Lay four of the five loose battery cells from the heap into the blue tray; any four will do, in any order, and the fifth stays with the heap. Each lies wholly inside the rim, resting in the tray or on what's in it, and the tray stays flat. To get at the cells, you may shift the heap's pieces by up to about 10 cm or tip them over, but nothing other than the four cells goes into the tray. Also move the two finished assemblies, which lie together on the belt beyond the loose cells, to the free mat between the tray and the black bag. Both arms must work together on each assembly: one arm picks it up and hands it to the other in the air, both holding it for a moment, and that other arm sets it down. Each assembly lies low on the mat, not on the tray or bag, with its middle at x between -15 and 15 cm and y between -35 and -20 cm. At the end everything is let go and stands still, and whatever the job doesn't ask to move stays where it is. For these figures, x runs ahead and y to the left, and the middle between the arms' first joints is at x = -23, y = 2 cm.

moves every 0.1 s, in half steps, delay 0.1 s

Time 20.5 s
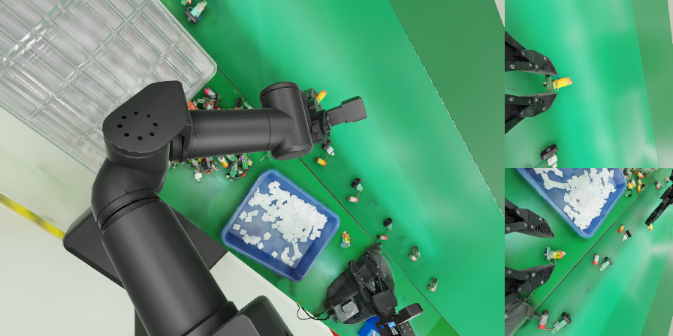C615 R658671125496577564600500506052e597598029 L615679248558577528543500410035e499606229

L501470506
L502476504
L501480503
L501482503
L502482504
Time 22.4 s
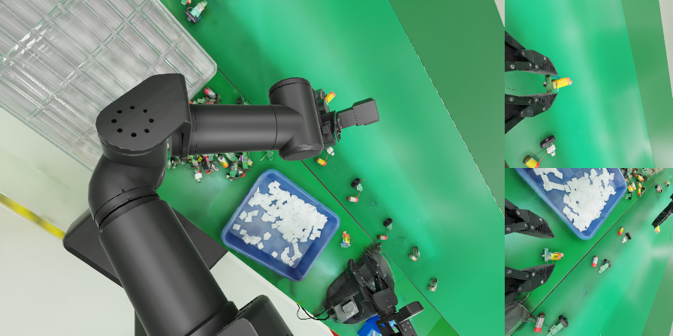C615 R657670130491577563599501513047e602598031 L618671244561576522535500406035e500603231

R496492570501472498500 L527498436500536500490
R496490573501472498500 L528498434500536500490
R498490571501472498500 L528496434500538500490
R498490571501472498500 L528496434500538500490
R499490572501472498500 L530496435500536500490
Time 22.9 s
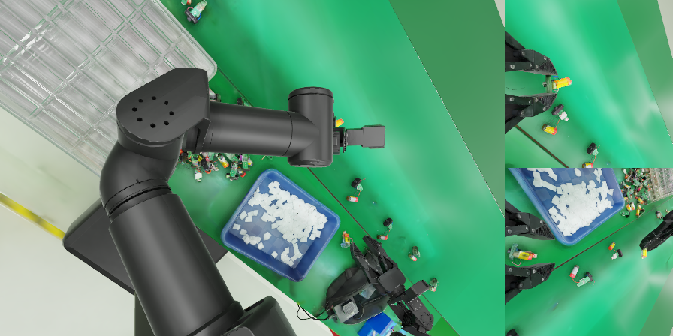C615 R655669146476577559593501536044e618601040 L624670229565576501502500400035e505601235

R498488574501472498500 L529498433500536500490
R498488574501472498500 L528498434500538500490
R497486575503472499500 L527498436501538503490
R499488577503472499500 L528498437502536501490
R499488577502472497500 L530496435500536500490e546502500
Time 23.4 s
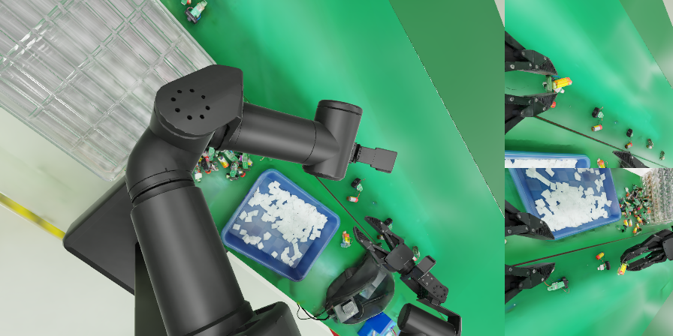C615 R653667162462577551581501559044e630605055 L632669212561576480469500405035e514600237

R498488574502474497500 L527500436500536500490
R499490548503484499500 L517500461500520500490
R501492542502486501500 L514500469500518500490
R499494540500484500500 L515502464500522500490
R497492547501484498500 L517498461500522500490
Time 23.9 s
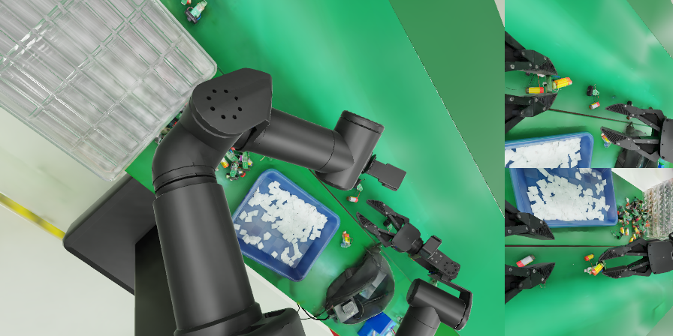C615 R652665175454577544570501572044e637607070 L636669201556576467448500414035e522599237

R499494530501490498500 L510500475500514500490
R498496525501492498500 L509500480500512500490
R499498523500492500500 L507504478499512502490
R499496523502492501500 L509502480500510500490
R499496519502494501500 L506502485500508500490
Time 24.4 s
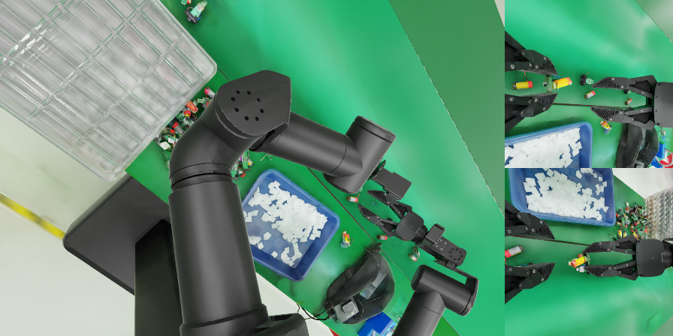C615 R652665181450577541564500577044e639607078 L639668196551576461439500421035e528599237

R499498516500494500500 L504502483500508500490
R499498516501494498500 L506500485500508500490
R499496516501494498500 L506500485500508500490
R498498513 L505502486500508500490
R499498512 L501502491
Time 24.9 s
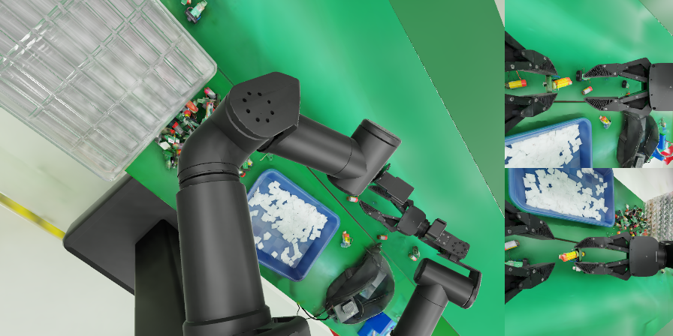C615 R652664184449577539561500579044e640607082 L640668193549576458434500425035e530598237

R499500504 L499502497
hold
L499504497
L499504497
hold
hold
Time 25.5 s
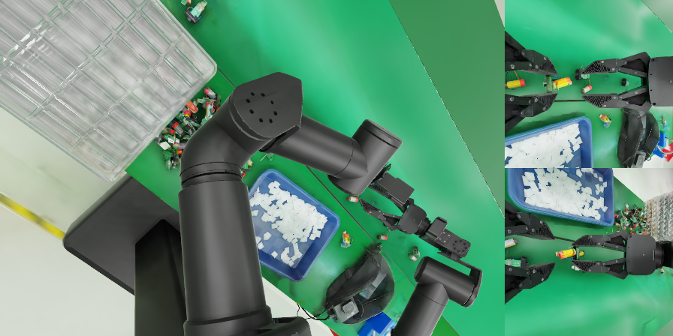C615 R652664184449577539560500580044e640607084 L640668192548576457434500425035e531598237

hold
R488504511
R479508517
R475508519
R481508514
R484506513
R486506510
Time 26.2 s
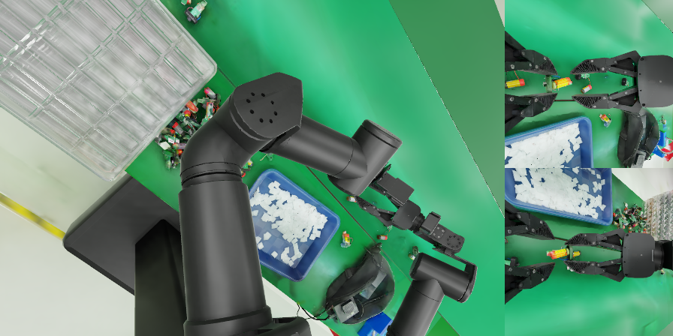C615 R647666188449577539560500580044e639609085 L640668192548576457434500425035e531598237

R487506508
R490506508
R489506509
R490504508
R492502504500500500460
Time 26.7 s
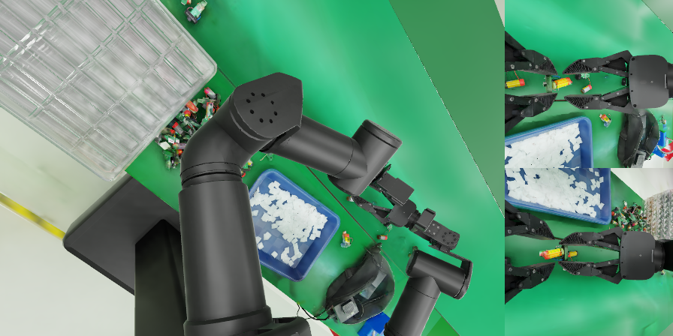C615 R645667190449577539560500580044e638610086 L640668192548576457434500425035e531598237

R496502502500500500460
R499502502500500500466
R500500500500500500482
R500500500500500500482
R500500500500500500482
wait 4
L500500500500498500524
L500500500500498500524
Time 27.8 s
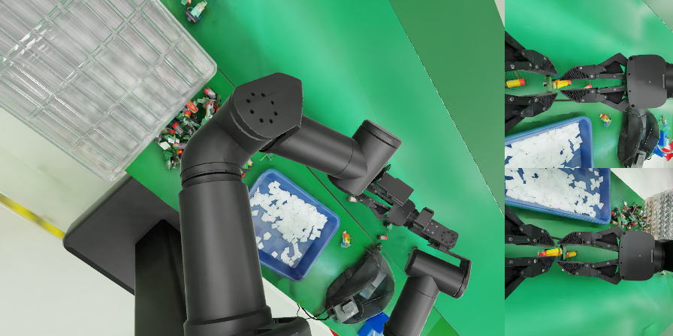C615 R644667190449577538560500580019e638610087 L640669192549576458434500425043e531598237

L500498500500500500522
L498500499500500500509
hold
hold
hold
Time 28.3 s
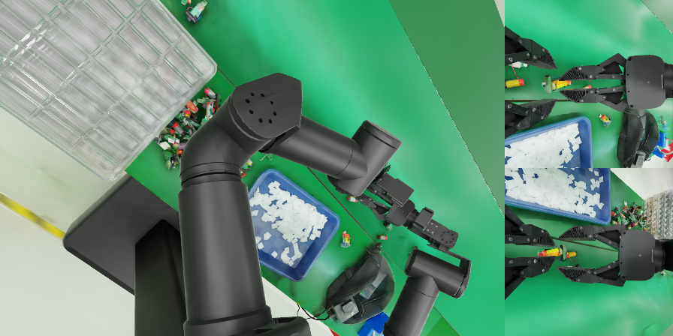C615 R644667190449577538560500580019e638610085 L640668192549576458434500425058e529598237

hold
R516500480500502500490 L480490518502498501465
R531500461500506500490 L459480535501496503465
R528504441500514500490 L447480542501484503473
R511504435500518500490 L443486534501472506490
R496508427499522502490 L444496518500466507500
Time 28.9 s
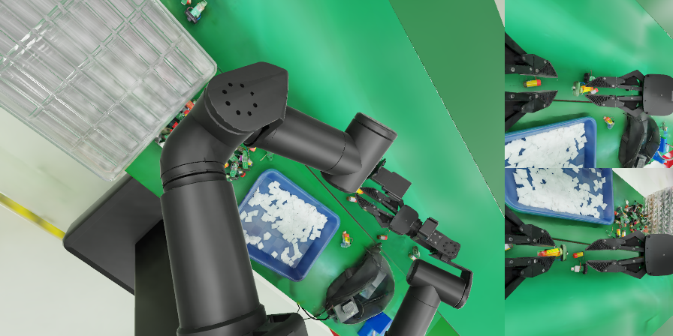C615 R649667181452577543566499575019e636609076 L631665200551578464443499418024e521597239

R491508428499524502490 L452500511500464507500
R489510427497524501490 L455504506502462508500
R489508427498522499490 L457504507502462508500
R488508429500522500490 L459502503500462507500
R489508427499524502490 L459504506500462507500e468550451
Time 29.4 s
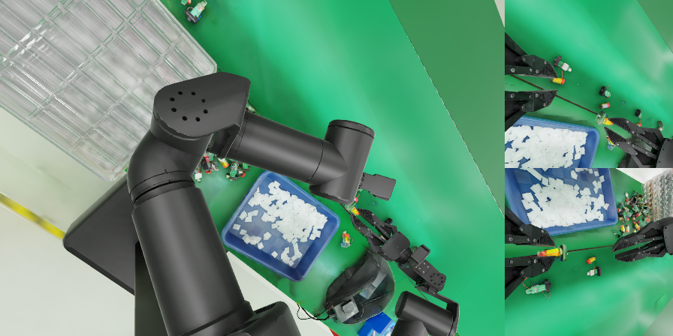C615 R648668164463576553581499559019e628607055 L619666203554583485475499403024e511603233

R487510426497524501490 L459504503498462506500e470550448
R489508427497524501490 L459506503497460508500
R487508426499524502490 L458508505499462509500
R490508426499524502490 L459506506500462507500
R489510424497524501490 L455508506499462509500e469514474
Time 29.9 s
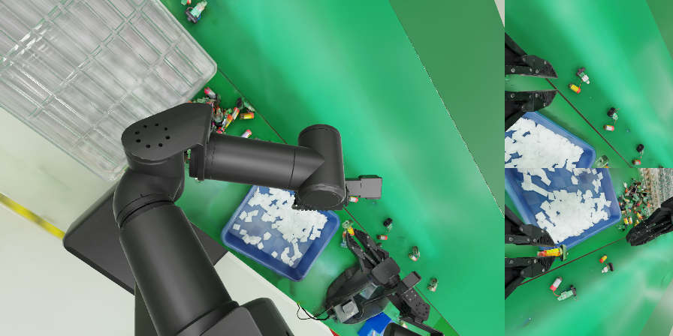C615 R646669148475576560592499540019e615601038 L608667206550586505510500401024e504613222

R487508426497524501490 L454508503496462509500e470508480
R486508428499524502490 L450512509494462513500
R487508426499524502490 L451512505490464515500
R488510429499524502490 L448510508489466517500
R490514430499524502490 L448512508486466520500
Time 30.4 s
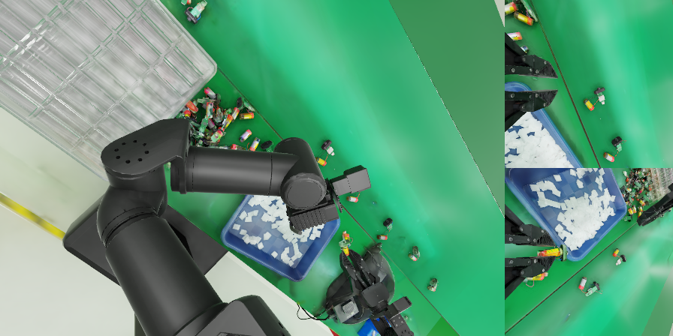C615 R644671129489577563598500518019e597595027 L595669208534593514545497411024e497615218

R490528437499522502490 L447514510485466519500e479482517
R492542444499520502490 L449512511485468519500e475472529
R493556461499512502490 L443512512486470520500
R497560476500506500490 L450510509488470518500
R497540491 L466508508492480512500e486466534
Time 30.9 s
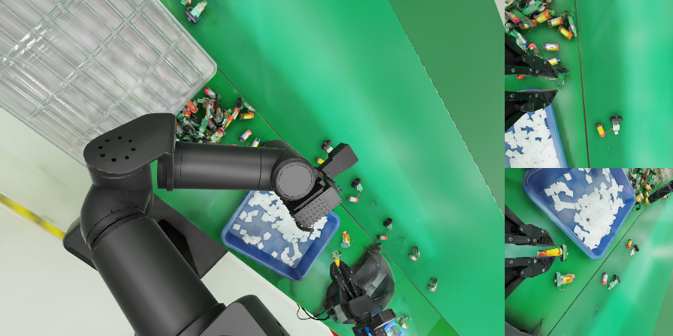C615 R643681120496576564600500507019e586594025 L583671210516598509568495426024e493611221

R498528496 L470506509493484510500
R502524501 L469506506492482512500
R500524500 L469506506492482512500e490472525
R502514501 L481504504495490507500
R500506500500500500518 L485502504497492505500
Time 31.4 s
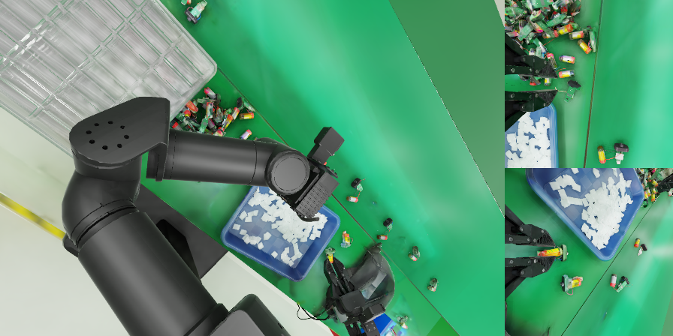C615 R642686119496576564600500506019e587596026 L576673212507600505577498436024e490604227

R502502501500500500518 L483504500495490507500e497476522
R500502500500500500516 L483504503495490507500e498468528
R500502500498500499507 L488502504497492505500
L489502502497492505500
L487502501497492505500
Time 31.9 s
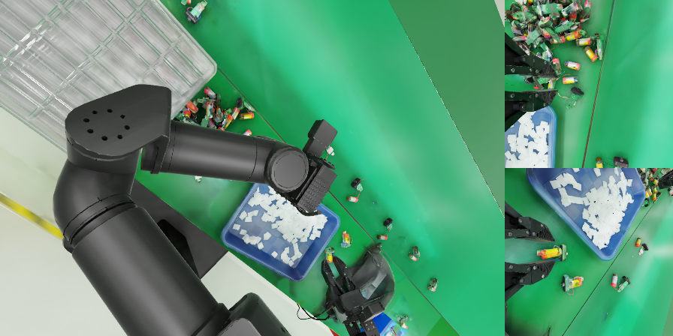C615 R643686119496577564600500506036e587596027 L572673213502600502582499443024e489599231

L486504503497492505500e499470523
L491502503e501472523
L497500505
hold
hold
